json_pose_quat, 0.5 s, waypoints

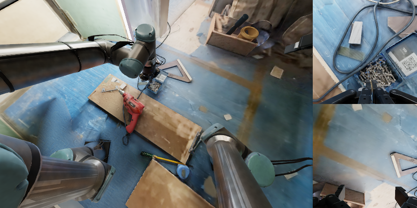R 375 -446 413, 46 3 -89, 3 100 5, 87. L 469 50 96, 0 0 -100, 37 -93 0, 5. Camera 112 1 646, 33 1 -95, 1 -100 -1
{"right": {"position": [0.375, -0.446, 0.413], "rotation": [0.237, 0.018, 0.971, 0.020], "gripper": 0.087}, "left": {"position": [0.469, 0.050, 0.096], "rotation": [0.001, -0.982, -0.190, 0.000], "gripper": 0.005}}

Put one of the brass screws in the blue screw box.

{"right": {"gripper": 0.088}, "left": {"position": [0.473, 0.027, 0.082], "rotation": [0.001, -0.983, -0.184, 0.000], "gripper": 0.000}}
